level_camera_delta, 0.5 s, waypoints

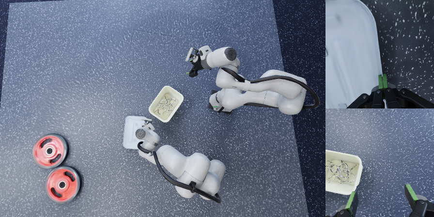R 177 1036 427, -46 88 15, 29 -2 96, 87. L -139 1390 -16, 2 100 0, 100 -2 -7, 2. Camera 1445, 0 99 14, 100 0 0

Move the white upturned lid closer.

L400498554498435501499
